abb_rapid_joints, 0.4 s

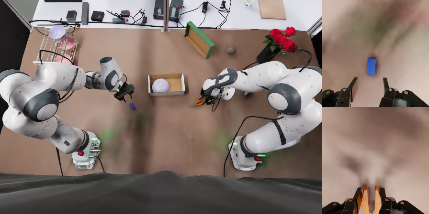R joints 14 13 20 -152 45 160 54, 318 -273 23, -16 28 -95, -89 -45 2, 35. L joints -38 1 2 -150 -29 140 131, 294 261 90, -28 -18 -94, -60 80 3, 46. Camera -147 4 1219, 32 2 -95, 3 -100 -1
T_ROB_R: MoveAbsJ [14.1,12.5,19.5,-151.6,44.9,159.6,54.0], vmax, fine, tool0;
T_ROB_R: g_MoveTo 35.1;
T_ROB_L: MoveAbsJ [-38.4,0.7,2.3,-149.6,-29.1,139.7,131.3], vmax, fine, tool0;
T_ROB_L: g_MoveTo 46.1;

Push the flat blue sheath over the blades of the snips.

T_ROB_R: MoveAbsJ [16.2,11.6,24.2,-154.7,57.2,166.6,57.0], vmax, fine, tool0;
T_ROB_R: g_MoveTo 0.0;
T_ROB_L: MoveAbsJ [-38.1,1.8,2.5,-148.7,-32.8,138.0,137.5], vmax, fine, tool0;
T_ROB_L: g_MoveTo 45.8;
